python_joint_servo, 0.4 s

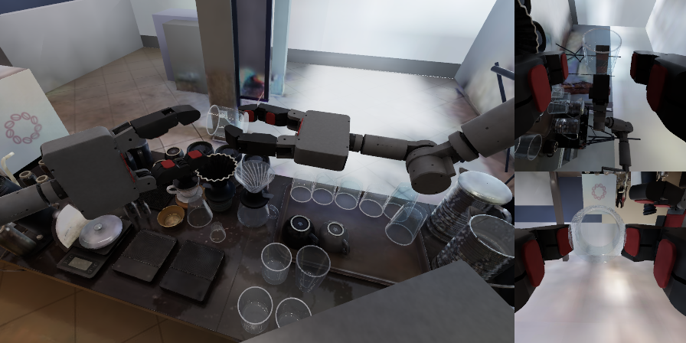R joints 7 41 119 100 79 55 2, 684 -135 359, 56 83 -1, -83 56 0, 59. L joints -116 -87 110 -101 -74 54 -47, 666 -30 353, 35 -94 0, 0 0 100, 106. Torso joints 577. Base. Head -18 42. Camera 133 -18 702, 70 -23 -68, -31 -95 0
right.servo_j([0.121, 0.718, 2.081, 1.744, 1.383, 0.956, 0.034])
right.gripper.move(0.059)
left.servo_j([-2.031, -1.519, 1.925, -1.757, -1.286, 0.940, -0.817])
left.gripper.move(0.106)
torso.move(0.577)
base.move(0.000, 0.000, 0.000)
head.move(-0.313, 0.732)

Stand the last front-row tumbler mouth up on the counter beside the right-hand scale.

right.gripper.move(0.048)
left.servo_j([-2.119, -1.618, 1.976, -1.594, -1.244, 0.884, -0.786])
base.move(0.000, 0.000, 0.001)
head.move(-0.312, 0.730)
